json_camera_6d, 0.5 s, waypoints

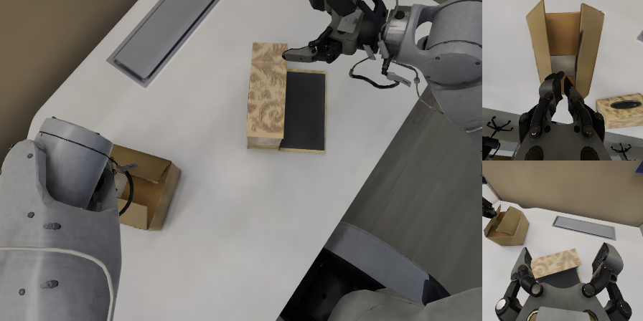R 87 -234 520, -90 -26 35, 34 -93 17, 121. L -261 40 584, -25 12 96, 29 -94 20, 0. Camera 771, 1 -20 -98
{"right": {"position": [0.087, -0.234, 0.520], "rotation": [-0.279, -0.269, -0.922, 0.336, -0.927, 0.169], "gripper": 0.121}, "left": {"position": [-0.261, 0.040, 0.584], "rotation": [-0.922, -0.330, -0.200, 0.292, -0.936, 0.197], "gripper": 0.000}}

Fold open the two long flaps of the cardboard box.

{"right": {"position": [0.087, -0.234, 0.520], "rotation": [-0.279, -0.269, -0.922, 0.336, -0.927, 0.169], "gripper": 0.121}, "left": {"position": [-0.262, 0.044, 0.616], "rotation": [-0.903, -0.340, -0.262, 0.295, -0.935, 0.197], "gripper": 0.044}}
